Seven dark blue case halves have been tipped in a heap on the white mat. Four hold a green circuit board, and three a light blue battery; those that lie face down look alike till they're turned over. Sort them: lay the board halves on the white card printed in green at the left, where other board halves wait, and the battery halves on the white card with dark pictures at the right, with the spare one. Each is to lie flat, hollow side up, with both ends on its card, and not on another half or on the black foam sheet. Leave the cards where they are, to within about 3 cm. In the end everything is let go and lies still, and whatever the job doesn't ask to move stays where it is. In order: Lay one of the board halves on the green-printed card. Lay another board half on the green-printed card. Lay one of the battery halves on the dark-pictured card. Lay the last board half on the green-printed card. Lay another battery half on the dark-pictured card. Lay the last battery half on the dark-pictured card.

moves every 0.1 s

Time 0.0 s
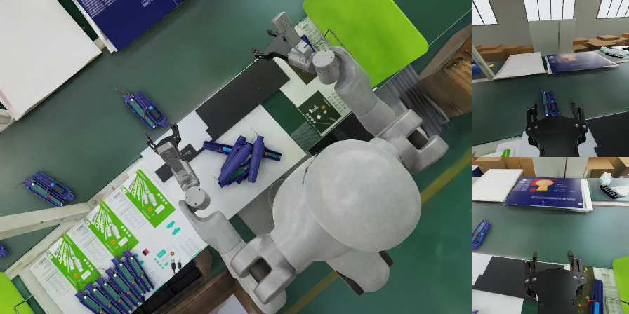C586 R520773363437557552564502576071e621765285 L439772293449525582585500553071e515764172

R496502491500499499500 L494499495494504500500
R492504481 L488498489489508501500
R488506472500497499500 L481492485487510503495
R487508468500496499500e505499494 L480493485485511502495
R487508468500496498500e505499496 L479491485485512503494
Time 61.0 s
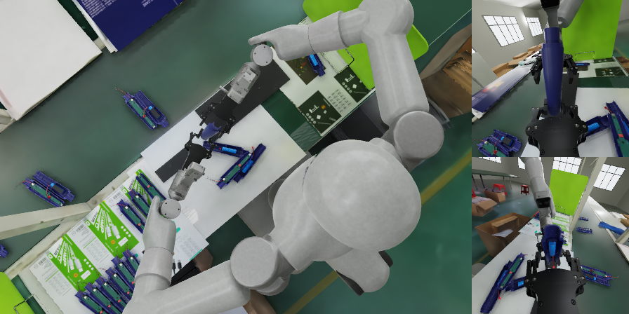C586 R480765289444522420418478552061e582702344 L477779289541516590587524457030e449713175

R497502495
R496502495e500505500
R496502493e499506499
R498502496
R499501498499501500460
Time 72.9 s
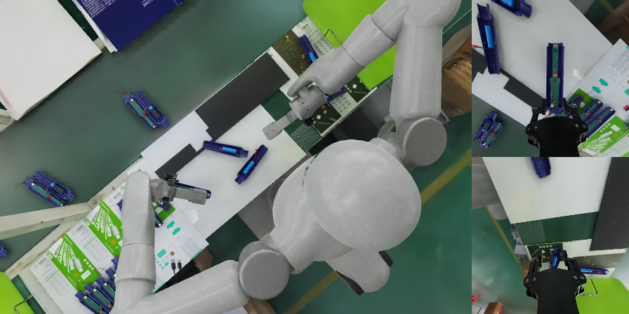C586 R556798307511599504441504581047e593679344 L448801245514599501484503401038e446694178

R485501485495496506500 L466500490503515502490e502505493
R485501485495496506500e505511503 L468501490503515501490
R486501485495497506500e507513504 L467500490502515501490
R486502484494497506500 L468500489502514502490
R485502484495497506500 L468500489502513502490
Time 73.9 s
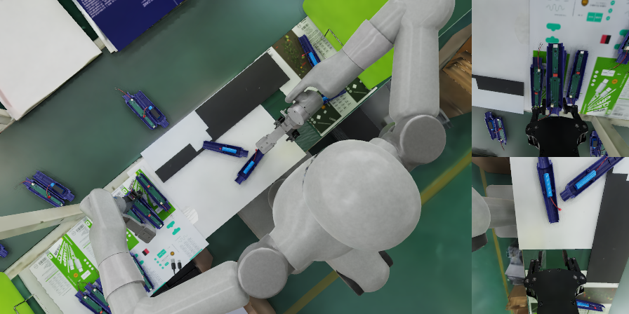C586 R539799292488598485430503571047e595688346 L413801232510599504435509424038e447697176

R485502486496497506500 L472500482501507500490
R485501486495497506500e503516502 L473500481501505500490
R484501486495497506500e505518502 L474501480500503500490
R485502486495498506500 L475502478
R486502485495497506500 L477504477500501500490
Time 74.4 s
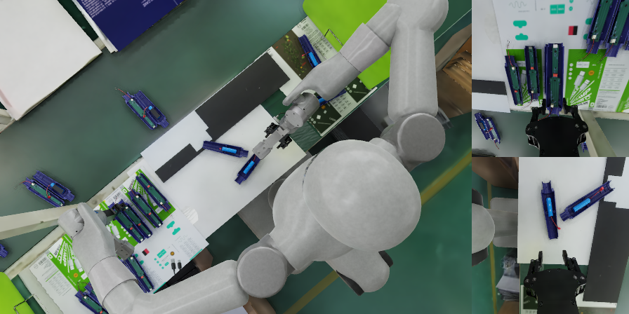C586 R531799285479595477426500567047e595693346 L399801222510599505429510430038e446698178

R492501491497498503500 L487503485
R493501493497498502505 L491510490
R491501492497498503505e501510500 L491515491e496501514
R491501492498498504500e502511500 L491517488e496503513
R496501494 L494508493
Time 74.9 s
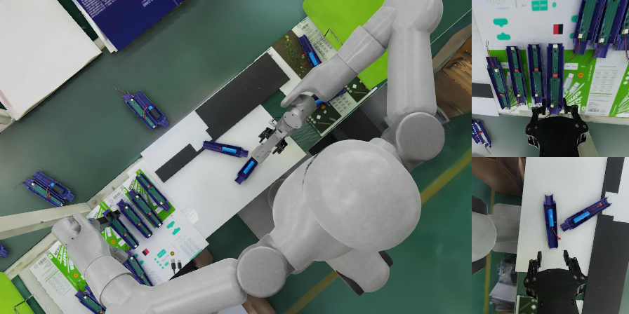C586 R528799281475592472423499564052e595696346 L394806217509599505429510430038e445699182

R497500497498500501500 L499509497
R495500497 L500510500
R495500497499499502500 L501511500
R497500497 L500509500
R498501498 L500508500
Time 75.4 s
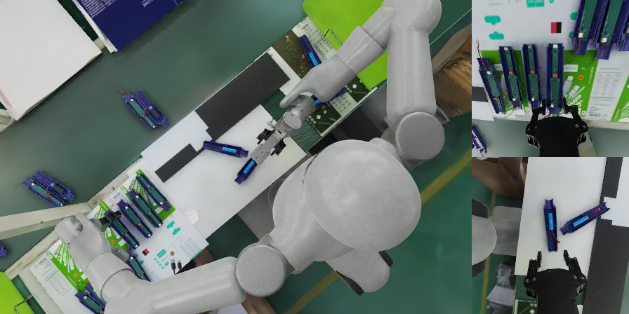C586 R526799280473591470423498563052e594697346 L393810216509599504429510430038e444701185

R497501496498500501500 L501507500
R495500495498499502500 L501507500
R494500495498499502500 L500508500
R496501497 L501505500
R498501499 L501502500
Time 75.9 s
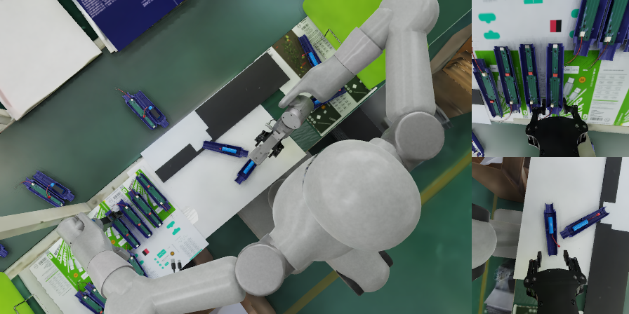C586 R524800278471590467422498563052e593698346 L393813216509599504429510430038e444702186

hold
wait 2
R499509498500499502500 L501501500500500500514
R498517497500498502500 L500500501500500500513
R500524494500498501496 L500499500500500500511
R497526493 L500499500
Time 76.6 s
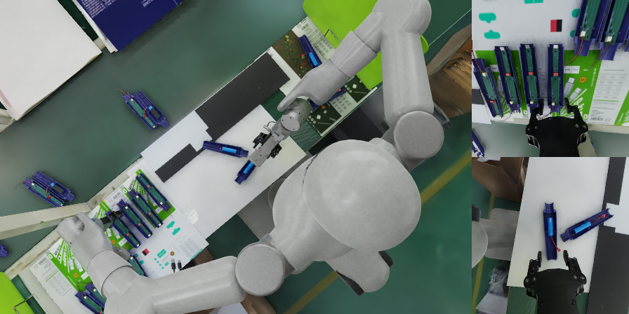C586 R522806277469589467421495561050e591702346 L393813216509599504429510430049e444702186

R498523492
R497519493e495521497
R497514494e499518497
R499510494
R500505497499499500460
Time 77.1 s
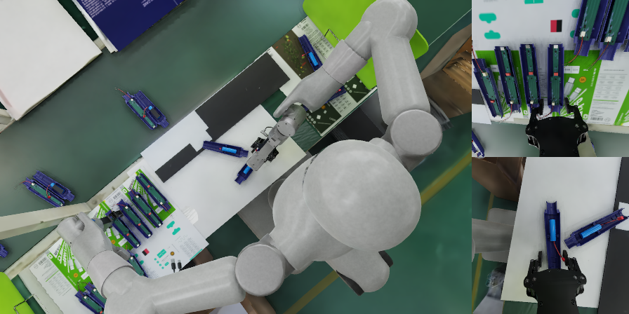C586 R521814274470589466420496560042e588710344 L393813216509599504429510430049e444702186

R500502500500499500460
R500501501500500500465
R500501501500500500470
R500501501500500500470
R501501501501500500470
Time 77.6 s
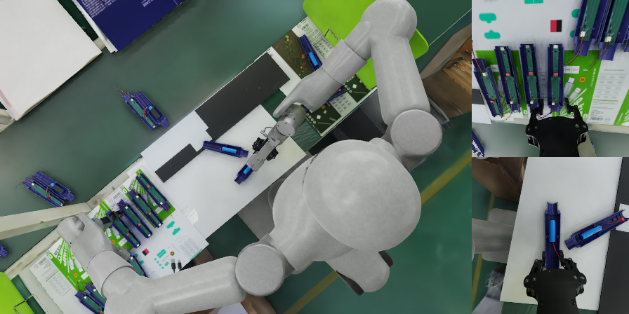C586 R521814274470589465420496560031e587710344 L393813216509599504429510430049e444702186

R501494501 L500490500
R501487501 L499481499
R499475500 L497469500
R498468500 L497462500
R497471501 L497468501
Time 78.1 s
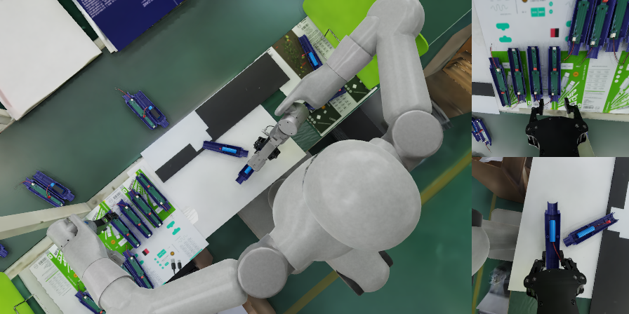C586 R522805274470589466420496560031e590705345 L393800216509599504429509430049e445697181

R497477501 L498477501
R498487500e507498501 L499489500
R499494500e505502500 L499496501
R500498499
hold
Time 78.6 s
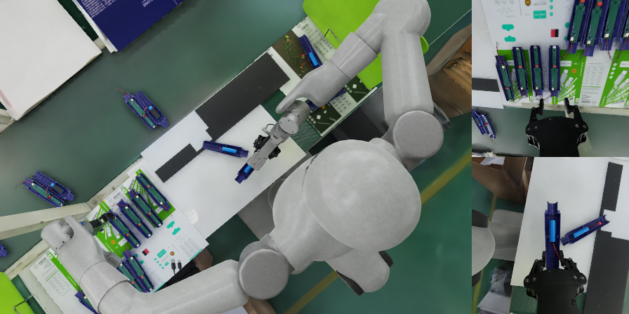C586 R521801274470589466420495560031e592703346 L392795216509599504429510430049e446695178

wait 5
R500495504503495500490 L508499501
R501491509506490501490 L516498501
R500487514508485502490 L523497503
R501486515509483501490 L526496505
R501486517510483501490 L527496507500499498500
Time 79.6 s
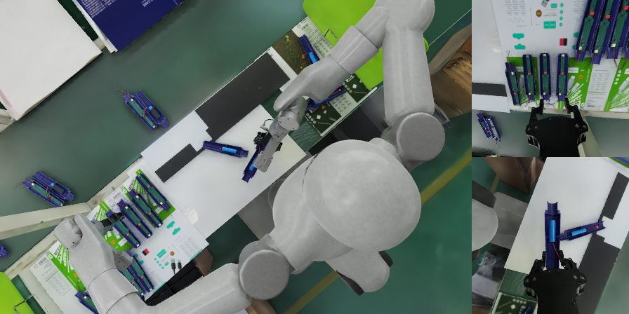C586 R522796278475592469410490543031e589695346 L400795216509600503429509430049e449695172

R501487516510482501490 L527497508
R503488516509482501490 L525497508499499499500
R504489515509482501490e497478496 L526498508499498498500
R505490515509482500490e498482496 L525498510499499498500
R506491513508482499490 L525499511498498498500
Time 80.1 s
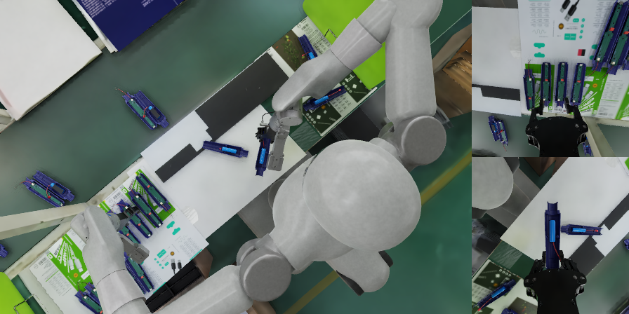C586 R525791285484596477401486509031e587683344 L414793221513599502432510427049e450692169

R507492513507482499490 L525499512498498498500
R508493513507482499490 L524500512498498498500
R509494513507482499490 L524500514498498498500e499505501
R510495513507482498490e503494499 L524500514498498498500e498506502
R511496512507482498490e505499500 L525502514498497497500
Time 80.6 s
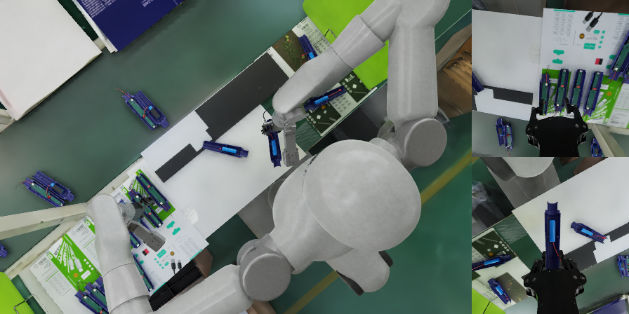C586 R530787292494599487405490470031e586675342 L427793228517599499437510423049e450693170

R511497509505482498490 L524502514498497497500
R512498509504482497490 L523501515498497497500
R512498511505482497490 L522501515497497497500
R513499511505481497490e504501501 L522502516497497497500e494505512
R515499510504481496490e506506503 L522502516497497497500e495508511
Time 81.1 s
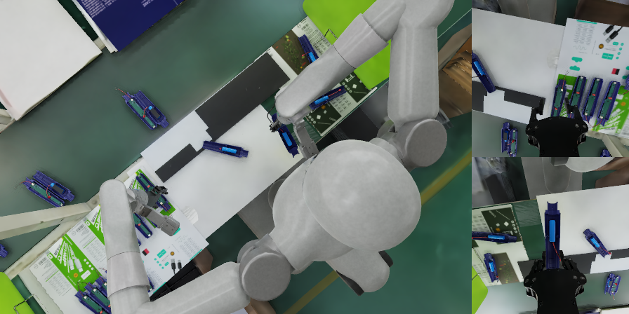C586 R536787297502600494419498441031e586673341 L437793235521598496443509419049e448692175

R515501507502483496490 L524503516497497496500
R515501508503482496490 L523503517497497496500
R517502509504482495490 L522503517497497496500
R517502508503481495490e503507503 L522503515497497496500
R518503508502481495490e505510504 L521503516496496497500
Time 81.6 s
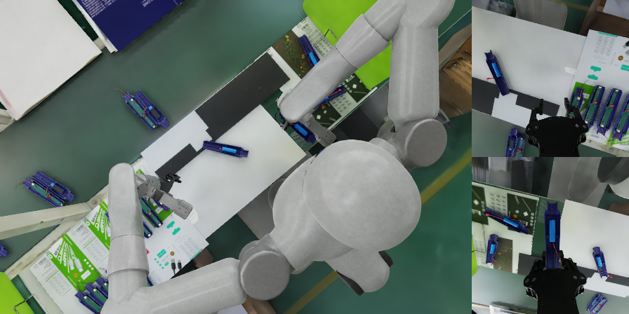C586 R545787301511599503444508417031e587673341 L449794245529596494449510415049e445692184

R518504505501483494490 L520504517496496497500
R520505506502482494490 L520504517497497496500e496506519
R520505507501481494490e500506502 L520504516497496496500e497507519
R521505506501482493490e501508503 L521504518496495496500
R520506506500483493490 L520503518496496496500
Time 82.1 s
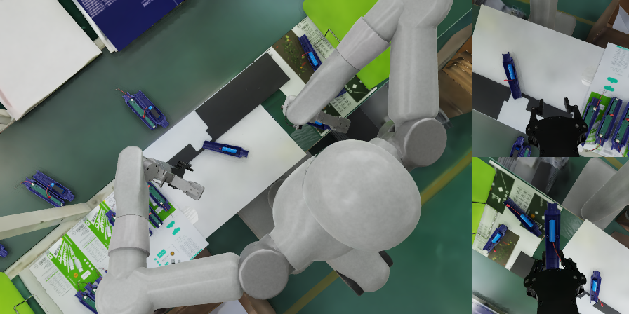C586 R555790305520597511479515403031e588676342 L460796255537593490458507410049e443693196

R521507505500482492490 L519504518497496496500
R522507505500482492490 L519504518497496497500
R523508504499482492490e499511503 L520504519496496496505
R523508504499483492490e501514504 L520503519496496496505
R524509504499484491490 L518504519496496496500
